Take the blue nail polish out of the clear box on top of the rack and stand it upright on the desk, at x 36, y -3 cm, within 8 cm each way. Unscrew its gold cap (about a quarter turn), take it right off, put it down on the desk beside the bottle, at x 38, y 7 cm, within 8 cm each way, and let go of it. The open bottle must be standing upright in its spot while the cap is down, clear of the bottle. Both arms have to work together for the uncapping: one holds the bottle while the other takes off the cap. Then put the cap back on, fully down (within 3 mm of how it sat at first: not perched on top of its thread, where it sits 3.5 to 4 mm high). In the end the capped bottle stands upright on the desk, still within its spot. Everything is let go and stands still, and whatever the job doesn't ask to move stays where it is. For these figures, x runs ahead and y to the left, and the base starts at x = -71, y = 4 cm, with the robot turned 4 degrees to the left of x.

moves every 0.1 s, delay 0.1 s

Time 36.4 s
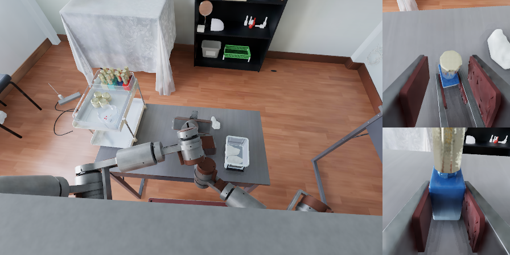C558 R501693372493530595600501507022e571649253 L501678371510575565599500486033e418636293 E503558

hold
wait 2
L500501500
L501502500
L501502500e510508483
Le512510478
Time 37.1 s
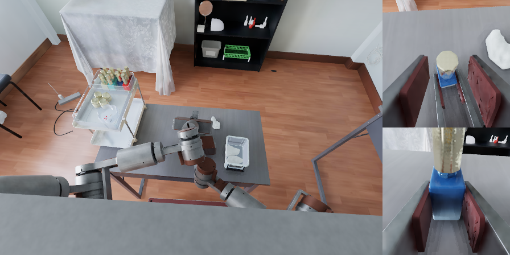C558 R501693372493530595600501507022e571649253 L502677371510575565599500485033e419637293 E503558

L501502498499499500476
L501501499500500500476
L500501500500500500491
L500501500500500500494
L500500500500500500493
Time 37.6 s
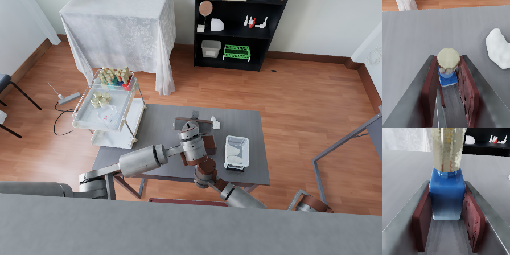C558 R502693372493530595600501507022e571649253 L502678371510575565599500486016e422639288 E503558

L500500500500500500493
L500496500
L500492500
L500489500e508503491
L500488500e510503489
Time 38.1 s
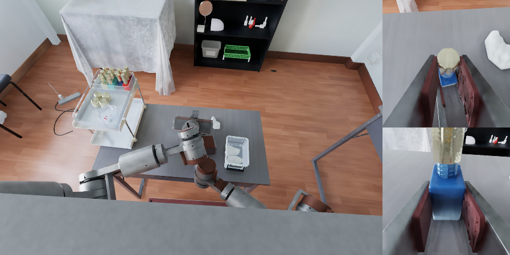C558 R502693372493530595600500507022e571649253 L502676371510575565599500485016e422639288 E503558

L500488500
L500488500
L500488500
L501488500
L501487500e506499497
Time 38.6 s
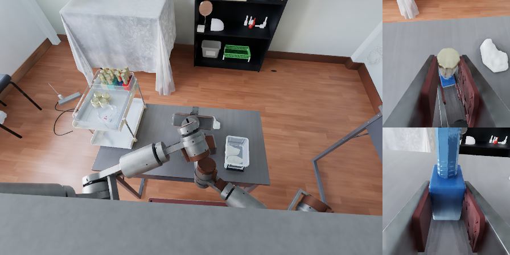C558 R502693372493530595600500508022e571649253 L502670371510575565599500485016e425639286 E503558

L500487500e506499497
L500487500
L500488500
L500488500
L500488500
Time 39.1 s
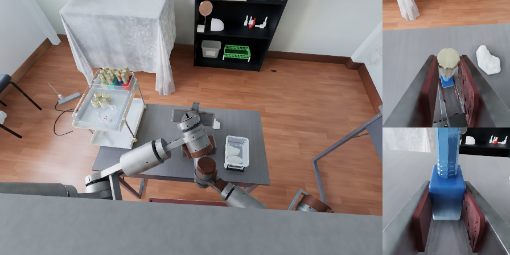C558 R502693372493530595600500508022e571649253 L502663371510575565599500485016e427638286 E503558

L500490500
L500492500
L500495500
hold
hold
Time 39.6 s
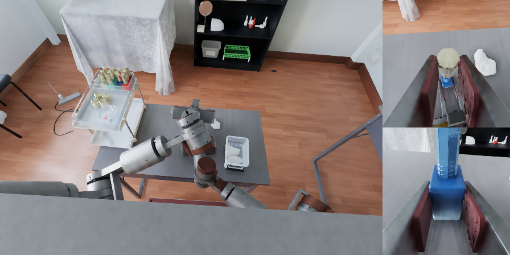C558 R502693372493530595600500508022e571649253 L502659371510575565599500485016e429637287 E503558

hold
R500500500500500500524
R500500500500500499524
R500500500500500500515
hold
hold
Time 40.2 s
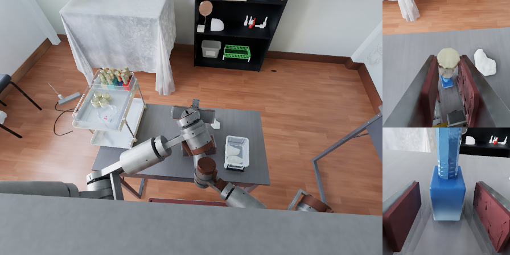C558 R501693372493530595600500508044e571649253 L502659371510575565599500485016e428637287 E503558

hold
R500496499 L498498500
R500493498 L495495501
R500491497 L492492501
R501489496 L491491501
R501488495 L490491501
R501489495 L490491501
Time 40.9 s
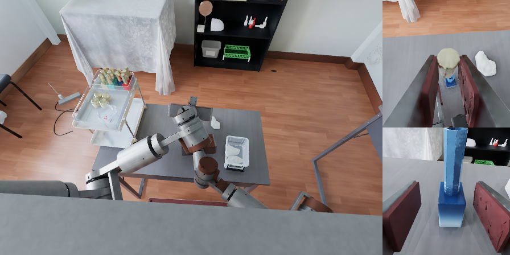C558 R501687371492529595600500508044e572649251 L499655371510575565599499485016e427637288 E503558

R501489496 L491492501501504504490
R501488496 L491493500502508508490e489497512
R501488496 L491494500502510510504
R500489495 L492495501502512512500
R500488495 L492495500503513513490
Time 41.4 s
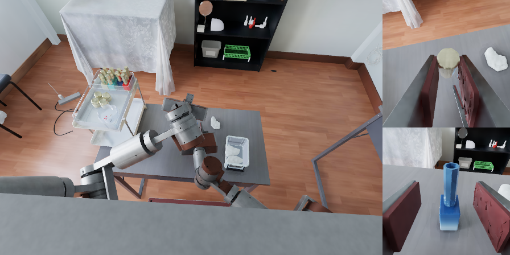C558 R501681368492529595600500508044e574650249 L494651371509575566596512473016e423636293 E503558

R501488496 L491494500503513514490
R502489496e508501502 L491495500502513514504e496499502
R502490495500499500500e510501503 L492495500502512513500e499502498
R505493495500496499500 L492498499502512513490
R509496496500494500500 L491498500503513513490
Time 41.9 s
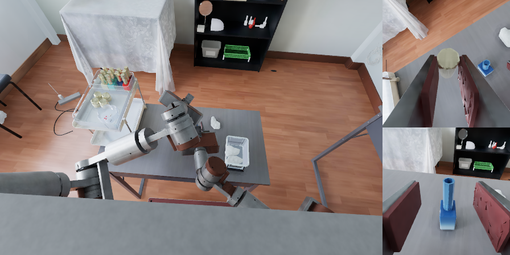C558 R502675366491530595600500510044e577651248 L490649371506574567580537452016e419634296 E503558

R511498496500493500500 L491498500502512513504e495502499
R512499495500493500500 L491499500502512514500e500504495
R513500495499493500500 L493501499502512514490
R513500495499492500500 L492501499502512514490
R512499495500492500500 L491504500501512514504e496504495
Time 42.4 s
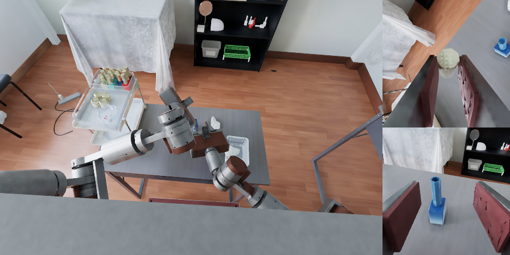C558 R507674363479530593597500522044e592653248 L486648370503572569554557438016e415634298 E503558

R513499496500492500500 L492507500501512514500e499509489
R513499496500492500500 L493510498501511513490
R513499496500493500500e530497500 L492510499501511513490
R509499497500495500500e520498498 L492511500501511512504e494507491
R506500498500496500500 L493512500501510511500e498511484
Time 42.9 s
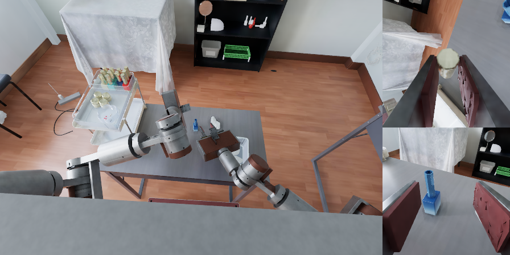C558 R513673361466530589593500536044e608651249 L481652370501571570523569431016e411635298 E503558

R503500498 L494514499500509511490
L494512500500510512490
L496512500501510512504e499507490
Re496502495 L498513500501510512500e504510484
Re496502494 L500515498500510512490
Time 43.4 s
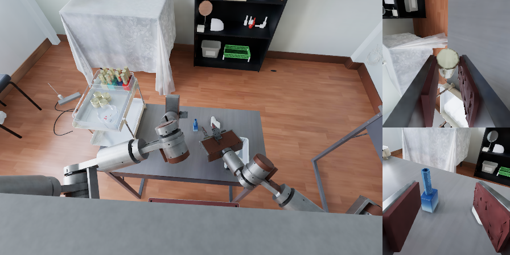C558 R514673360464530588592499538044e612651250 L479659370498570571493571430016e409638293 E503558

L499514500500510512490
L499513501500510513504e502505491
L500513500500510513500e506508486
L501514498500510512490
L500514500500511513490
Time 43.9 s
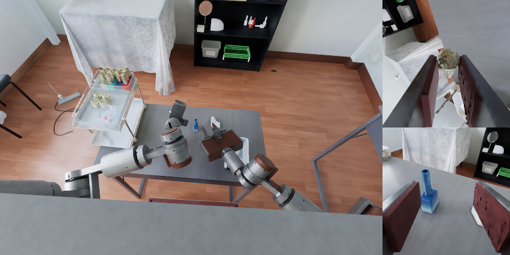C558 R514673360463530588592499539044e611651249 L479666370496569572464566434016e410641290 E503558

L499513501500510513504e503505491
L499513500500510513500e506507486
L500515498499510512490
L500514500499510513490
L500513501499511513504e503504491
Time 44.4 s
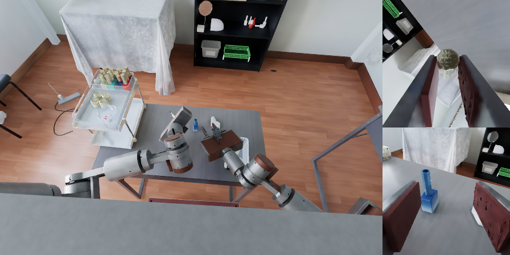C558 R514673360463530588592499539044e611651248 L479673370493568573437554444016e410642288 E503558

L500512500500512513500e504507486
L500515498499511513490
L500514500499511513490
L499513501500512513504e500504492
L499513500500512513500e502507486
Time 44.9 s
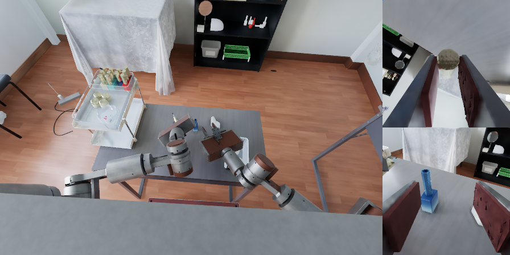C558 R514673360463530588592499539044e611651248 L479680370492567574414534461016e409642286 E503558

L500515498499511513490
L500514500499512513490
L500512501499511513504e501503493
L499512500499510512500e505506486
Re497501496 L501509498500506507490
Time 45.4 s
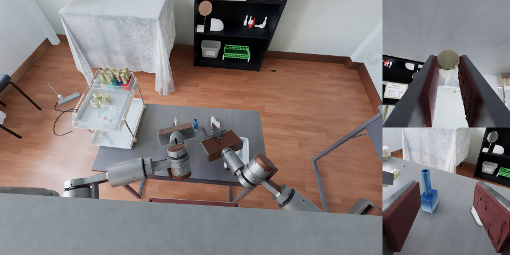C558 R514673360463530588592499539044e611651248 L478686371492566575402510481016e409644283 E503558

Re497501496 L500508499500504505490
L500508500500505505504e505505486
L499506500500504504500e508507480
L500508498499501501490
L500508500
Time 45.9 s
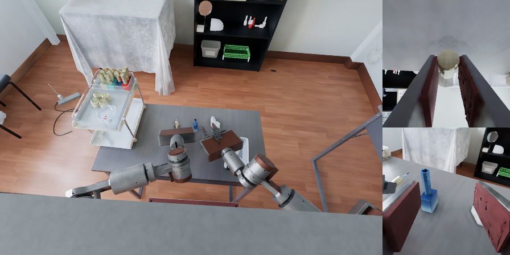C558 R514673360463530588592499539044e611651247 L478691370492565575401501489016e411646277 E503558

L500504500e509504484
L500502500500500500504e511505481
L501505498
L500504499500500500490
hold
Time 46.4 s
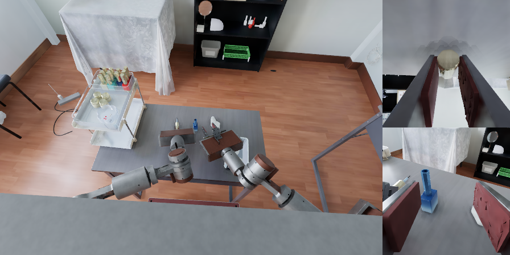C558 R514673360463530588592499539044e610652247 L478693370492565575401501489016e414648272 E503558

L500501500500500500514e505502492
L500500500500500500506e505502492
hold
hold
hold
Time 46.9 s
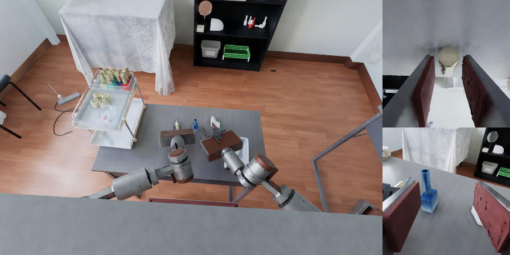C558 R514673360463530588592499539044e610652247 L479693370493565575401501489022e415648270 E503558

hold
hold
L500500500500500500508
L500500500500500500508
hold
hold
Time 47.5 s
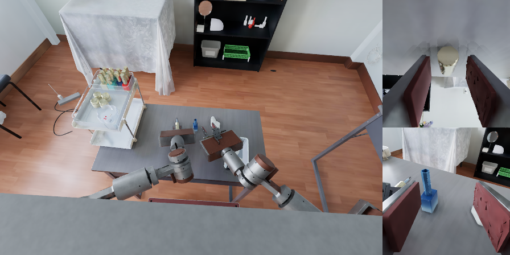C558 R514673360463530588592499539044e610652247 L478693370492565575401501489029e415648270 E503558

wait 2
L500498499
L500497498
L500498498
L500498498
L500497498e505501493
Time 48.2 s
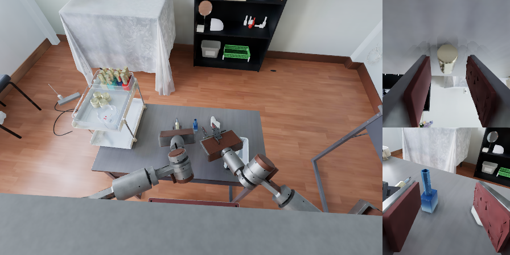C558 R514673360463530588592499539044e610652247 L478692370492565575401501489029e415648269 E503558

L500497498e505501492
L500498498
L500498499
L500498499
L500498498
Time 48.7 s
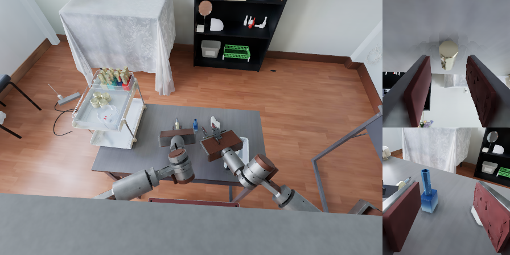C558 R514673360463530588592499539044e610652247 L479691369493565575401501489029e416649267 E503558

L500498498
L500498499
L500498499
L500498498
L500498498
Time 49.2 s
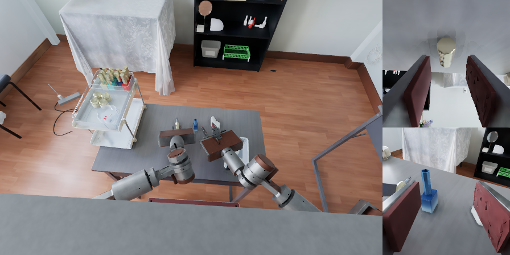C558 R514673360463530588592499539044e610652247 L478690368492565575401501489029e416649267 E503558

hold
L500498499
L500498499
Le503501495
Le503501495
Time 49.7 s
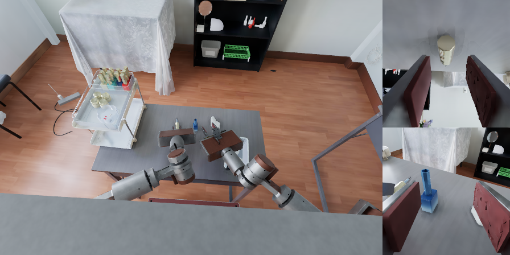C558 R514673360463530588592499539044e610652247 L479689368492565575401501489029e417649267 E503558

hold
hold
hold
L500502501
L500504504
L500506505
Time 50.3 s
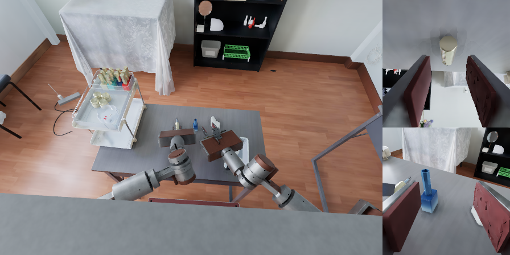C558 R514673360463530588592499539044e610652247 L479689368492565575401501489029e417649266 E503558

L499506506
L499506505
L500505504
L500504503
L499504503
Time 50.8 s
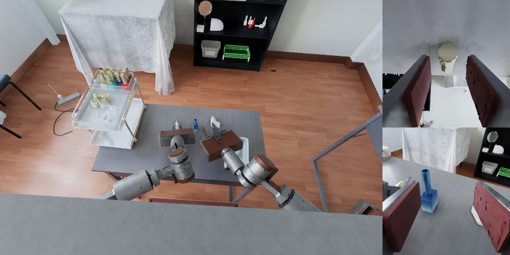C558 R514673360463530588592499539044e610652247 L479692370492565575401501489029e417649267 E503558

L499503503
L500502502
L500501501500500500480
L500500500500500500480
L500500500500500500491
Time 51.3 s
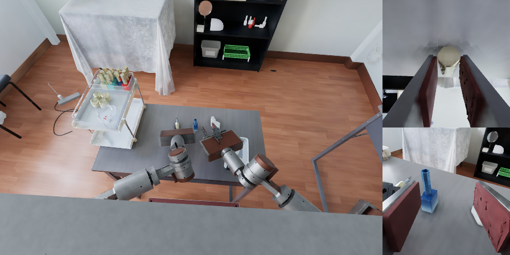C558 R514673360463530588592499539044e610652247 L479693371492565575401501489017e417649268 E503558

L500500500500500500494
L500500500500500500494
L500500500500500500494
L500497500
L500493500
L500489500500498498490
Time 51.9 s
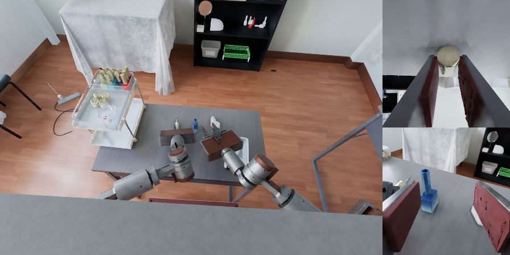C558 R514673360463530588592499539044e610652247 L478693371492565575401501489016e417649267 E503558

L500487500500496496490
L500487500501493492504
L500487500501490488500
L500487499500489487490e503499502
L501487499500488487490e502498505
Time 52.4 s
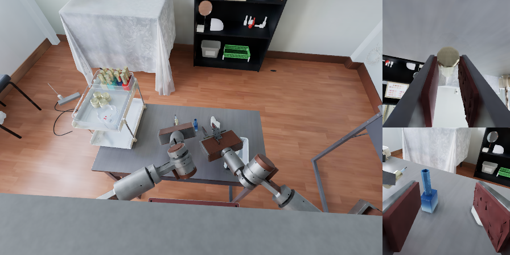C558 R514673360463530588592499539044e610652247 L479686371493566575404515477016e420648266 E503558

L501487501501488487504
L500487500501488487500
L500486500501489487490
L500487500501489487490e499498506
L500487500500488487504e497498511
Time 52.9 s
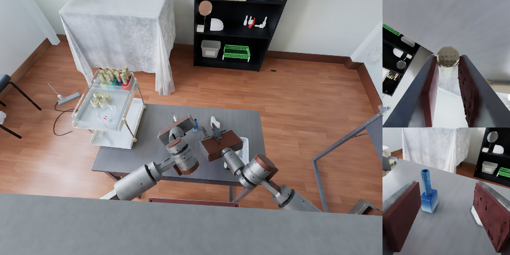C558 R514673360463530588592499539044e610652247 L479679371493567574418538457016e423648265 E503558

L500486501501489488500
L501487500501489488490
L501487500500489487490e500498506
L500487500500490487504e496498510
L499486501501490488500
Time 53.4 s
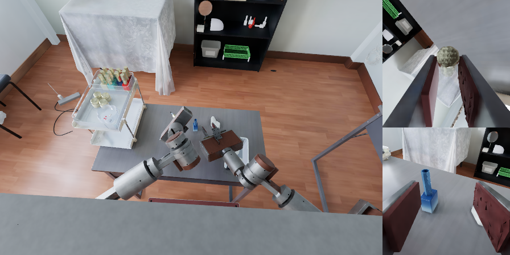C558 R514673360463530588592499539044e610652247 L479672371494568573441556442016e424647268 E503558

L500487500501490487490
L501487500500490487490e498498507
L500487500500490488504e495498513
L499486501500490488500
L500487500500490487490
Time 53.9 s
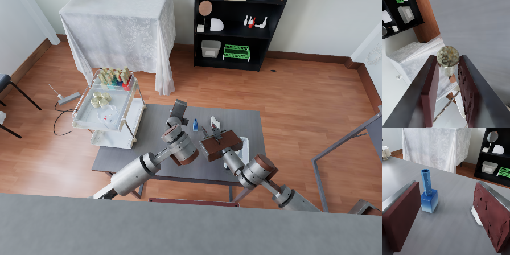C558 R514673360463530588592499539044e610652247 L479665371496569572467568434016e424646270 E503558

L501487500500490487490e499498508
L501487500500490488504e495497514
L500486501500490489500
L501487500499490488490
L503488500499490488490e500496510
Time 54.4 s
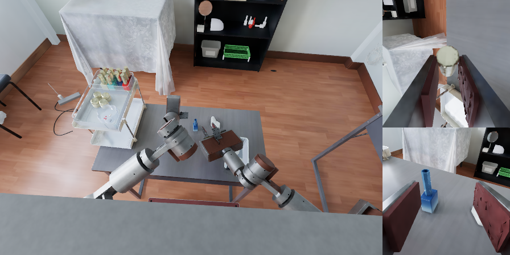C558 R514673360463530588592499539044e610652247 L479658371499570571497571430016e425645272 E503558

R497500501500503500500 L505489500500490489504e496496515
R493501502500505500500 L505487501500491490500
R489501501500506500500 L506488500499491489490
R488501501500508500500 L508488500499490488490e502495510
R487501501500509501500 L507489500499489487504e498495515
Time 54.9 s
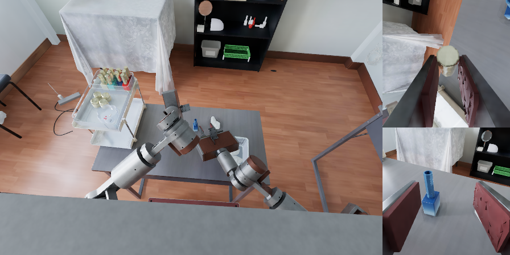C558 R511674361470530591595499531044e601653245 L482652371501571570526568431016e429643275 E503558

R486501501500508501500 L506489502500489487500
R486501501500508500500 L508492501499488487490
R487500502500508500500 L509495500498488486490e503496508
R487500501500508500500 L508498500498488486504e496496512
R487501501500508500500 L506499501499488488500
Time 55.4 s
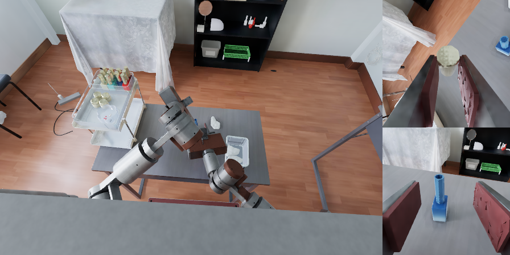C558 R505674362484530594599500516044e582653240 L486648371504573569557555439016e431641278 E503558

R490503501500506500500 L508500500499488487490
R493506501500504500500 L509502500498488487490e499498506
R497509501e497499508 L507503500498488487504e493497512
R501510500e505500509 L505501501499490489500
R500506500 L504501500499493493490
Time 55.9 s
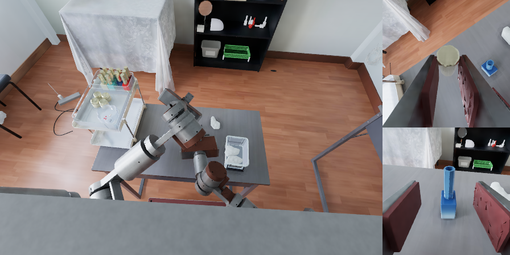C558 R501678362492530595600500508044e573651241 L490648371506573568581536453016e431639280 E503558

R500507500 L505502500499494493490e494498510
R500507500 L505503500498493492504e489497515
R501507501 L503503501499493493500
R500505501 L503501501499495495490
R500505500 L503502500499496496490e494498509
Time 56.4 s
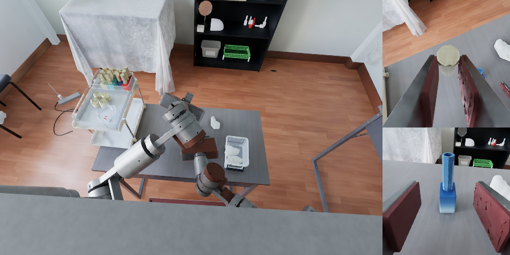C558 R502682362492531595600500508044e574651242 L492650371508574567590524464016e430639282 E503558

R500505500e504500507 L503502500499495495504e491497512
R500505500e504500507 L502502501499495496500
R501504501 L503502500499495495490
R500504500 L502502500499496495490e495499505
R500503500 L502501500500498497504e491498510
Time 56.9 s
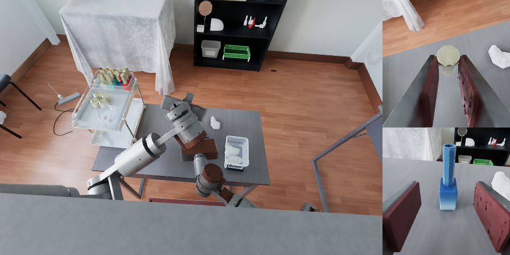C558 R501684362492531595600500508044e574651244 L494651371509575566595514472016e429638284 E503558

R500503500 L501501501500498499500
R500503500 L501501500499497498490
R500503500 L502501500499497497490
R501502500 L502501500500497497504e494498506
R501502500 L502501500500497497500e493498509
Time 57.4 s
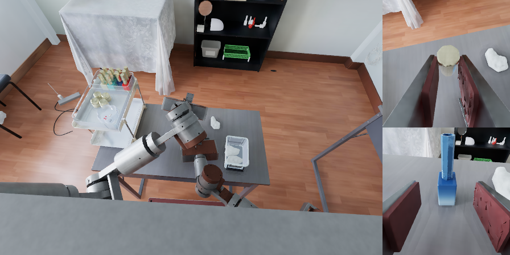C558 R502686362492531595600500508044e575651244 L495651371509575566597509476016e428638286 E503558

R500503500 L501501501500498498490
R500503500 L501501500499498497490
R500502500 L501501500499497497504
R500502500 L502501500500498498500
R500503500 L502501500500498498490e496498506
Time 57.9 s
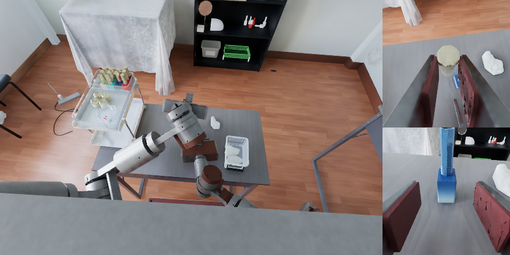C558 R502687362492531595600500508044e575651244 L495652371510575565598504481016e427637287 E503558

R500503500 L501501500499497497490e495498507
R500502500 L501500501499498498504
R500502500 L502501500500498498500
L501500500500499499490
hold
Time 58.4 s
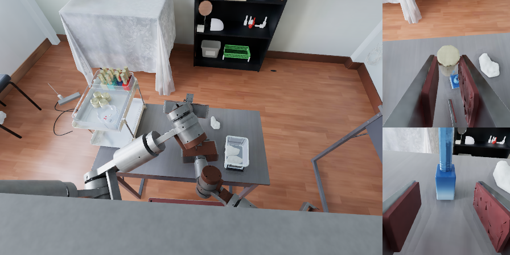C558 R502688362493531595600500508044e575651244 L496652371510575565599500485016e427637288 E503558

L500500500500500500504
hold
R500501503 L502502499500500500490
R499503506 L503504499
R499503508 L504505500500500500504
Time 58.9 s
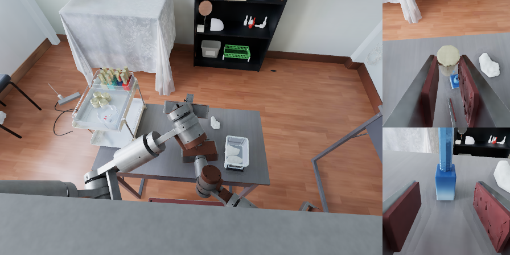C558 R502689363493531595600500508044e574651245 L496653371510575565599500485016e427637288 E503558

R499503508 L505505499
R499503507 L504504499500499499490
R499502506 L504504500e497498505
R499502506 L504504500500500500504e496498506
R499502506 L502503500
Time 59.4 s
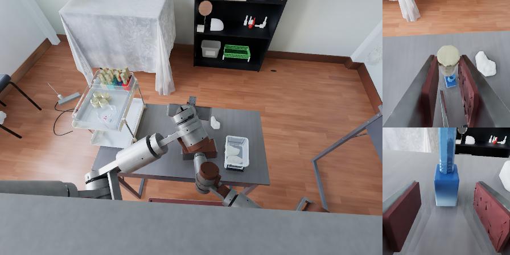C558 R502690367493531595600500508044e573650248 L499655371510575565599499486016e427637288 E503558

R499501505 L502503499500500500490
R499501504 L503503500
R500502504 L502503500500500500504
R500502504 L502503500
R500501503 L502503500500500500490
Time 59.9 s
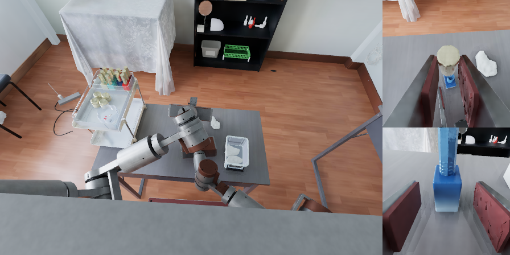C558 R501691369493531595600500508044e572650250 L500657371510575565599499485016e427637289 E503558

R500501503 L502502500
R500501502 L502501500500500500504
R500501502 L501501500
R500501503 L501501500500500500490
R499501503 L501501499
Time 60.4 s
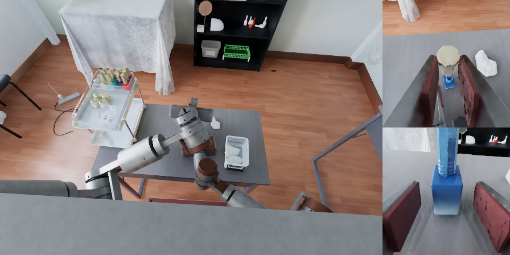C558 R501692370493531595600500508044e571649251 L500658371510575565599500485016e427637288 E503558

R499501502 L501501499500500500504
R500501502
R500501503 L501501500500500500490
R500501502
R500501502 L500500500500500500504
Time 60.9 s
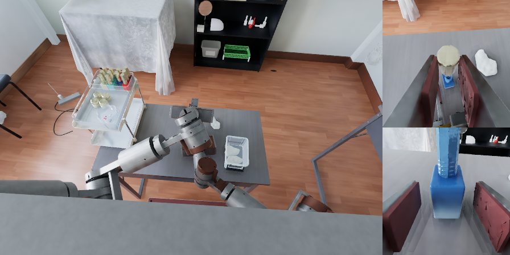C558 R501693372493531595600500508044e571649252 L501659371510575565599500485016e427637288 E503558

R500501502
R500500502 L500500500500500500490
R500500501500500500460
R500501500500500500460 L500500500500500500504
R500500500500500500475
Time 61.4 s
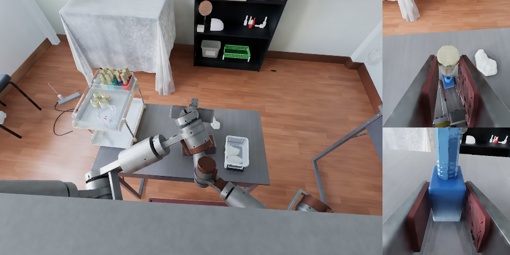C558 R501693372493531595600500508024e571649253 L501659371510575565599500485016e427637288 E503558

R500500500500500500480 L500500500500500500490
R500500500500500500480
R500500500500500500480 L500500500500500500504
hold
L500500500500500500490
